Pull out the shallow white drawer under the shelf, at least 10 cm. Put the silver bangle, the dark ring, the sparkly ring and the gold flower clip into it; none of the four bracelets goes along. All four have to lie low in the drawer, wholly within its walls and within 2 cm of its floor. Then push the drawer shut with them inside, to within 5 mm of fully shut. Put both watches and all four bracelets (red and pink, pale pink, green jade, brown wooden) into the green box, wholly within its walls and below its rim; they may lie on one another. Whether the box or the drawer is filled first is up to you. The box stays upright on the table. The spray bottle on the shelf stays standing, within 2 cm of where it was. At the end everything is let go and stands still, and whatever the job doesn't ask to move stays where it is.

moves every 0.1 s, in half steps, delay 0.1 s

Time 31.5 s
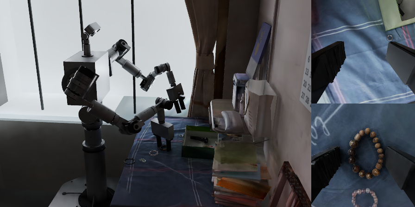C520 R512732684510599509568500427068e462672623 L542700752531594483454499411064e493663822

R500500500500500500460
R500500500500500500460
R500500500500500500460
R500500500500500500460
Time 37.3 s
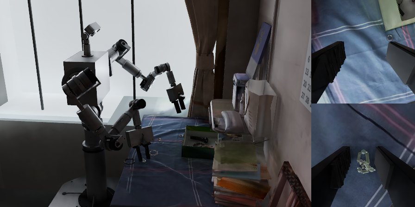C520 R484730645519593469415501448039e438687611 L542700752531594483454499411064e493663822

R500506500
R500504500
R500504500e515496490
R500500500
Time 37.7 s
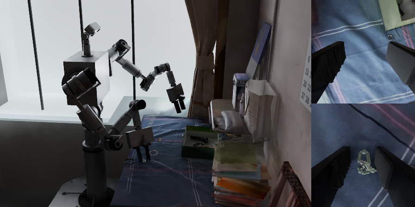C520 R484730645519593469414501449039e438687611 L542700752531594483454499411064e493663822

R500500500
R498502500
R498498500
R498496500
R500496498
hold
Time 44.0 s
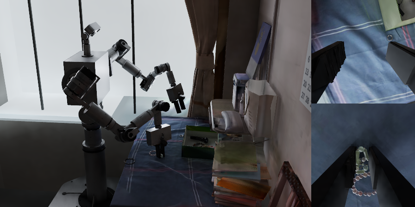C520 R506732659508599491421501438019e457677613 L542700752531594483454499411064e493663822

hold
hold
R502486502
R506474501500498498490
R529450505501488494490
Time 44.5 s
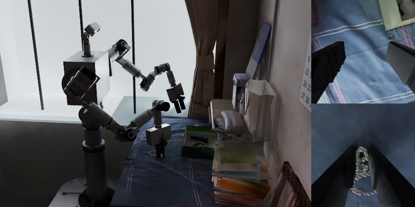C520 R506731659508599491421501438019e458677613 L542700752531594483454499411064e493663822

R547430507503480490490
R572424510502472486490
R590424514502464484490
R600430515502460484490
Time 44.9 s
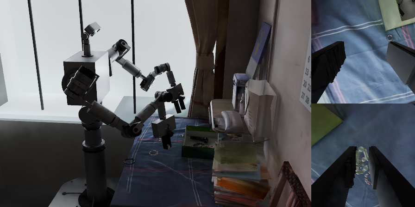C520 R518717661517598495434508425019e466671613 L542700752531594483454499411064e493663822

R602440514502458484490
R603456518502454484490
R605468522500452484490e527464511
R585496522499454488490e512480519
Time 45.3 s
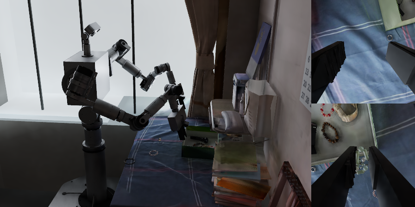C520 R541705664530595505466515407019e475661612 L542700752531594483454499411064e493663822

R566518529499456490490
R540552530499464494490
R524580530498470496490
R508580521498480498490
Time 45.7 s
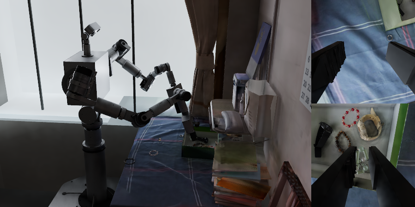C520 R555712670534593513497515401019e477659614 L542700752531594483454499411064e493663822

R499572512498490500490
R501550506e484512522
R500532502e486508520
R498516500
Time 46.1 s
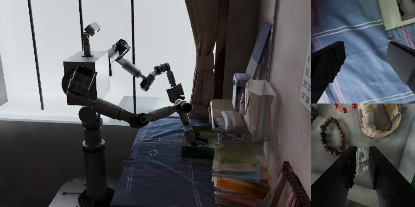C520 R555726672533593514505514401019e474661618 L542700752531594483454499411064e493663822

R498504500
hold
hold
hold
R500498500500500500514
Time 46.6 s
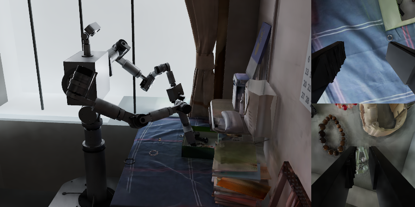C520 R555727673533593515504514401019e474662619 L542700752531594483454499411064e493663822

R500498502500500500513
R498486500500500500508
R496474498
R493444493500496500500
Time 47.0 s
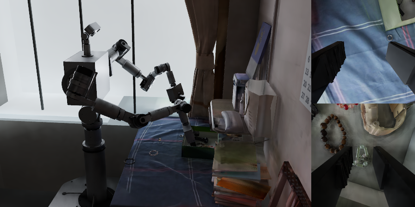C520 R554725673533593515505514401032e474661618 L542700752531594483454499411064e493663822

R486418487498492500500
R470416487496486502537e501498494
R452422485494478505537e497502494
R424446489493472507512
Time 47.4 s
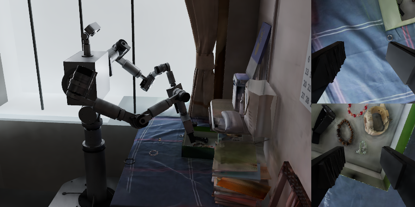C520 R549709670529594515513511402062e475661616 L542700752531594483454499411064e493663822

R406472487487466510500
R398498492485464512500
R391520494485464514500
R391538498487466512500e460540505
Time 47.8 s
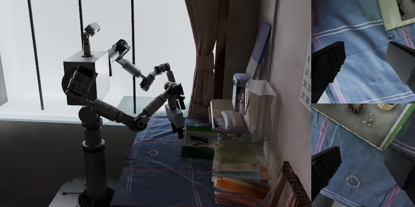C520 R528704668518598512538504407069e472664614 L542700752531594483454499411064e493663822

R393550500487468512500e455542507
R397562500487472514500
R405572497487474514500
R427568498489480511500
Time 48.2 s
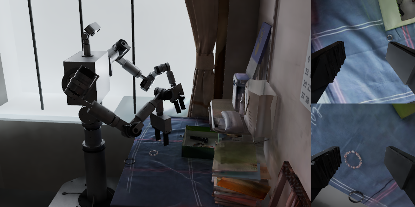C520 R506716667506600504558500419069e464672613 L542700752531594483454499411064e493663822

R449560498493486509500
R470542499496492504500
R486528500
R494514501
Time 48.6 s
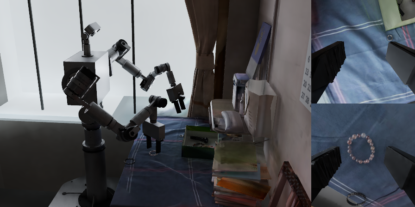C520 R496727667501600500565499424069e458677613 L542700752531594483454499411064e493663822

R498504498
hold
hold
R500504500498496502500
R498506500498492502500
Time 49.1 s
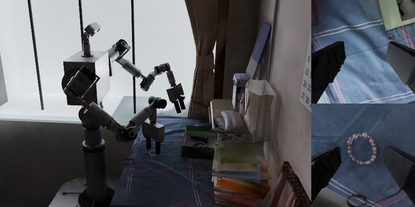C520 R495728667501600500566499425069e458677613 L542700752531594483454499411064e493663822

R498510502500494500500
R500516500
R500516498
R500512500
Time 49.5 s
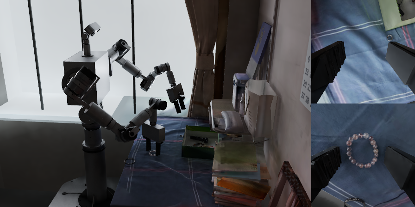C520 R495731668500600500568500427069e458677613 L542700752531594483454499411064e493663822

R500508500
R500504500
R500504500
R498504500e509496491
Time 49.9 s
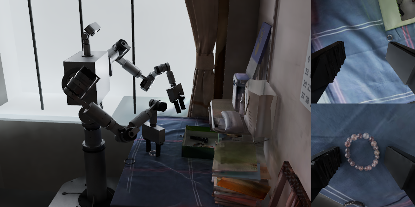C520 R496732668500600500568500427069e457678612 L542700752531594483454499411064e493663822

R498502500e509496491
R502502498
R502502500500498500460
R500500500500498500460
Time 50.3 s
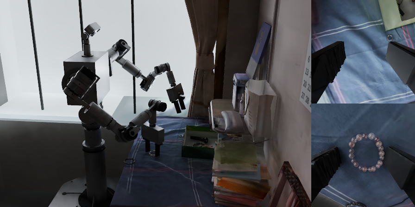C520 R495733669500600500569500428059e458677612 L542700752531594483454499411064e493663822

R500500498500500500460
R500500500500500500460
R500500500500500500460
hold
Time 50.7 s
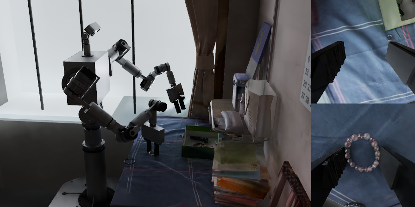C520 R495733669500600500569500428050e458677612 L542700752531594483454499411064e493663822

R502486500
R504470502
R523438507504506496490
R542410513507512493490
R565402521513518488490
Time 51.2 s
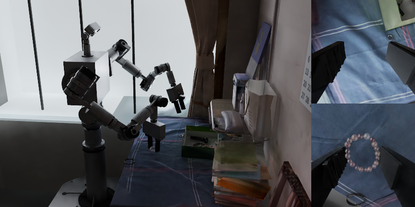C520 R498723669501600501567500426050e462674613 L542700752531594483454499411064e493663822

R584402527516524484490
R596416529518528484490
R606430532520530482490
R615454533522532481490
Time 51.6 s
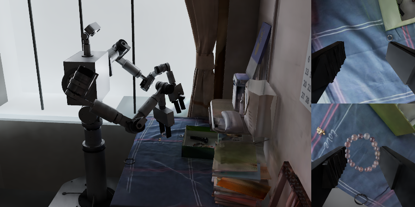C520 R516704675514598513552504414050e470667617 L542700752531594483454499411064e493663822

R619476535522534479490
R617506533522534479490e495496525
R615530533522532481490e489504525
R598560531520530486490
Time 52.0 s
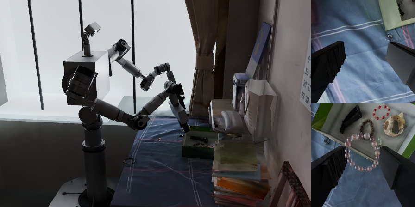C520 R544701682535591523529513405050e472663620 L542700752531594483454499411064e493663822

R585584524517526488490
R561582519511516491490
R537580510506510495490
R519558506502506498490
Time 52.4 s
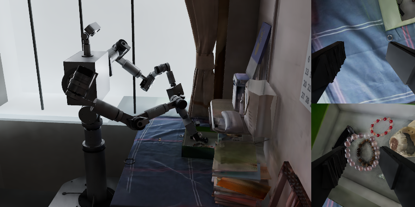C520 R561717687547584526514522403050e470664624 L542700752531594483454499411064e493663822

R506536503
R502514502
hold
hold
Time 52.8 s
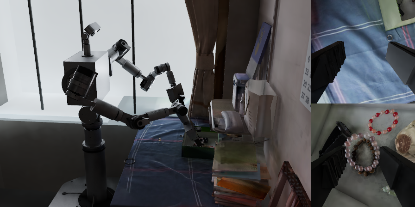C520 R563724687548584525512522403050e469664625 L542700752531594483454499411064e493663822

hold
hold
R500500500500500500514
R500500500500500500513
R498490496496498498509
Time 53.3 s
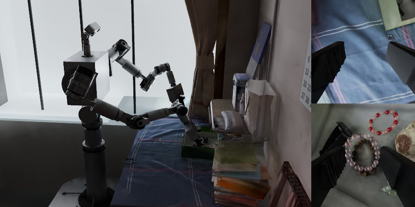C520 R563724687548584525512522403058e469664625 L542700752531594483454499411064e493663822

R497480494489496495500
R499466488474490483500
R498454480459486475500
R499446476448482470483
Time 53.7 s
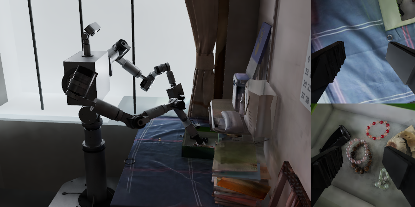C520 R562718685554583515519506402063e469664625 L542700752531594483454499411064e493663822

R503440475442478464483
R505438473440478467500
R505438473442478468500
R507434475444478466500
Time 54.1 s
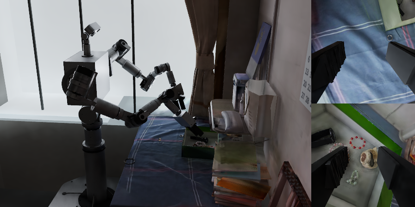C520 R563706678573568491529457414046e469665626 L542700752531594483454499411064e493663822

R507436473442478466500
R507438473440478469500
R505440473438478467500e487522477
R503446475440480467500e482526470
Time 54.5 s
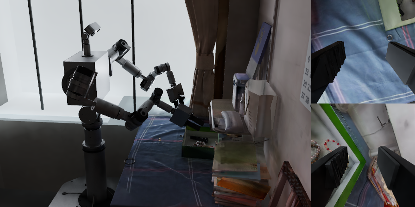C520 R564691674589540480525418449046e469666623 L542700752531594483454499411064e493663822

R501452474442480468500
R506462479451482473500
R510472483461486480500
R513484488475492489500e490512479
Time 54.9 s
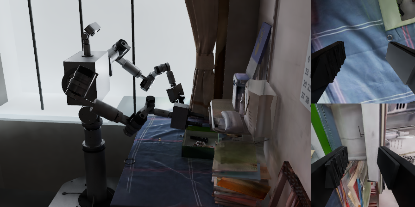C520 R565681669598511483510401489046e468670615 L542700752531594483454499411064e493663822

R515492490487496493500e483514494
R509500491
R502502498
hold
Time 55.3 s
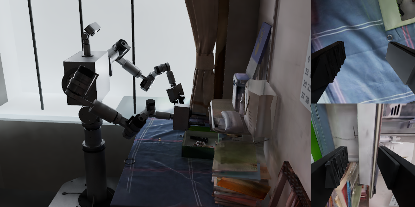C520 R567679667599505486505400499046e467671612 L542700752531594483454499411064e493663822

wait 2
R506496497
R512490497
R514494498
R514498498e491506511
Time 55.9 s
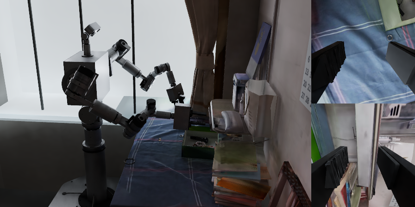C520 R568678668599505486505400499046e467671612 L542700752531594483454499411064e493663822

R514500496e487510512
R515502492
R512502499
R514500496
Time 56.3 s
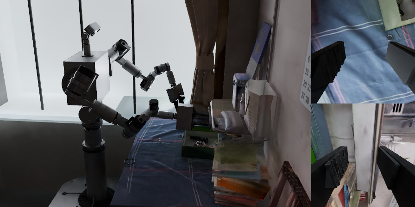C520 R572678666599505485505400499046e466672613 L542700752531594483454499411064e493663822

R512500499
R510500499e491506511
R508500499e487508512
R506502497
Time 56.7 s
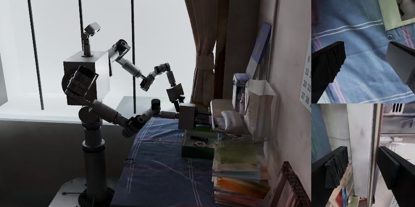C520 R574678666599504485504400499046e466671614 L542700752531594483454499411064e493663822

R504500500500500498495
R500500500500500498495
R500500500500500500494
R500500500500500500494
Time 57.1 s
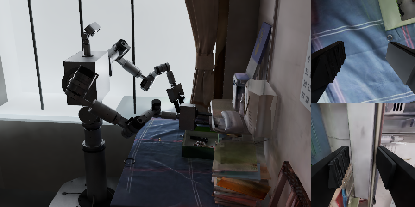C520 R575678666599504485504400499040e465672615 L542700752531594483454499411064e493663822

R500500500500500500494
R500500500500500500494
R500500500500502500494
R500500500500500500494
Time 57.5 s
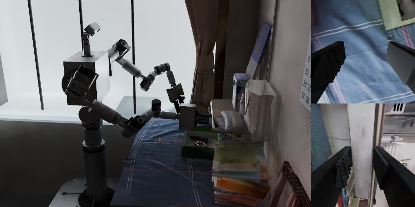C520 R575678666599504485504400499030e465672615 L542700752531594483454499411064e493663822

R500500500500500500494
R500500498500500500494
R500502500500500500495
R502502498498500500507
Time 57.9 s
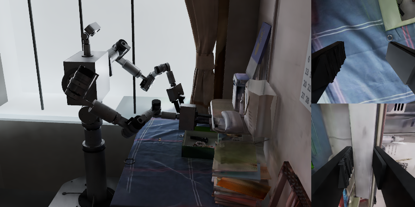C520 R575678666599504485504400499028e465672615 L542700752531594483454499411064e493663822

hold
hold
R484500502
R468500506
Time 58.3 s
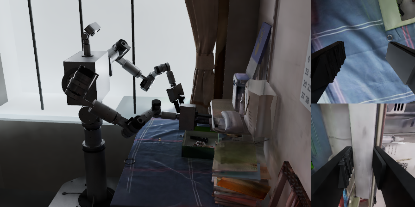C520 R575678666599504485504400499028e465672615 L542700752531594483454499411064e493663822

R449500508
R433500510
R429502510
R429504512
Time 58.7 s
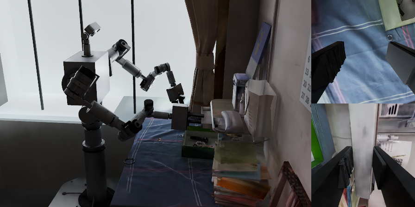C520 R563678667599504485504400499028e460676613 L542700752531594483454499411064e493663822

R429502512
R431502512
R451502510
R466502506
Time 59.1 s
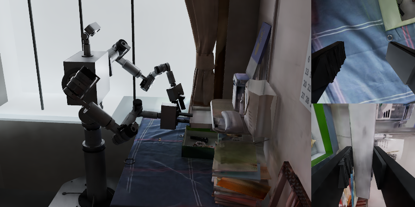C520 R549678669599504485504400499028e454680613 L542700752531594483454499411064e493663822

R484502502e504498500
Re512494499
hold
hold
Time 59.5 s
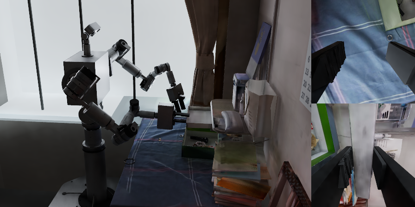C520 R545678670599504485504400499028e453681613 L542700752531594483454499411064e493663822

hold
R500500500500500500515
R498500500500500500515
R484500500502502502500
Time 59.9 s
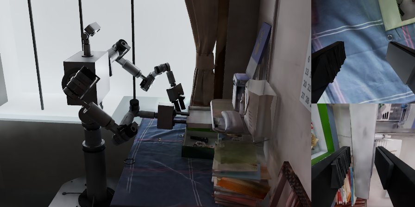C520 R545678670599504485504400500040e453681613 L542700752531594483454499411064e493663822

R468500502504504504500
R439508495521518512500
R414514486537530522500e476502557
R407530482545536527530e481494559
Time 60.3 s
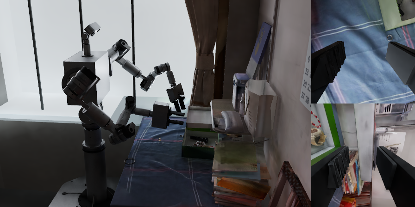C520 R538679669597509479508401493042e450682617 L542700752531594483454499411064e493663822

R411540482550540529530
R413554478548540529507
R411568476545538527500e479500525
R412574474545538527500e489502505
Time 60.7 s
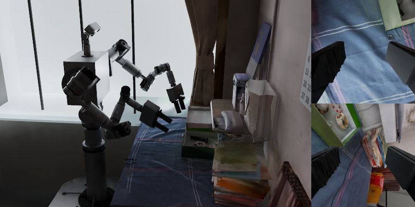C520 R518688664582540460521413455073e442682629 L542700752531594483454499411064e493663822

R416572473545538527500
R412576472545540527500
R408576470543540525500e465520472
R406570469545540525500e471520457
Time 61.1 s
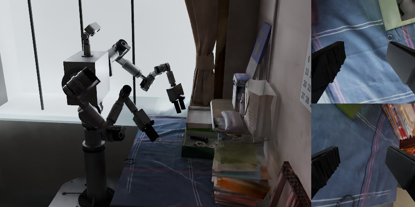C520 R495707658555573460516443419073e434685629 L542700752531594483454499411064e493663822

R408564466545540527500
R405560465548542529500
R405556463550544529500e426520438
R420544467541538523500e444514432
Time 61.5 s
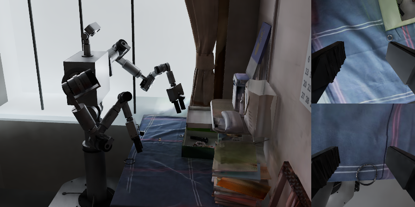C520 R475720652528594479497479402073e421689620 L542700752531594483454499411064e493663822

R438534469532530518500
R459528479522520514500
R474524487511512509500e485502459
R489512495506506503500e506502467
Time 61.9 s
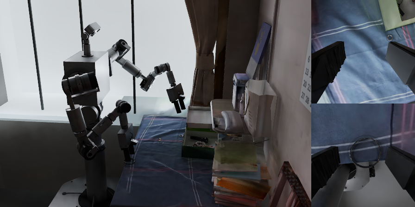C520 R463727647513599496480499402073e410691610 L542700752531594483454499411064e493663822

R499502494
hold
hold
hold
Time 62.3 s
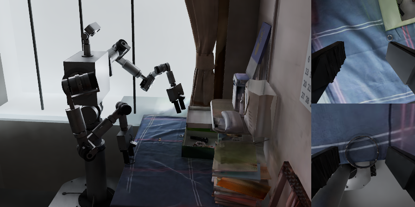C520 R463728645513599497478500402073e411691606 L542700752531594483454499411064e493663822

R500504500
R500508502
R500512502e518500482
R500516500e521502473
R502514496
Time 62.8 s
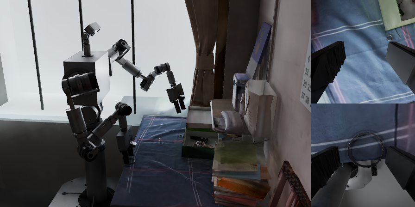C520 R462730647512599498478501402073e412691604 L542700752531594483454499411064e493663822

R500510498
R500506500
R500504500e518500486
R500504500e522500483
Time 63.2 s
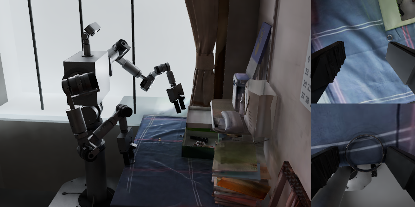C520 R463732646513599498478501402073e412691602 L542700752531594483454499411064e493663822

R502504498
R500504498
R500504500
R500502500498502500460e517500492
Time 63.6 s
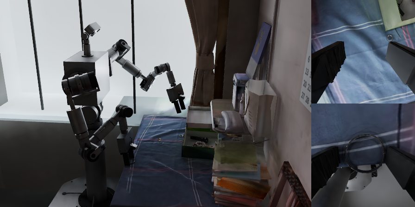C520 R463732646513599498478501402073e414691600 L542700752531594483454499411064e493663822

R500500500500500500460
R500500500500500500460
R502492498500500498460
R502498500500500500460
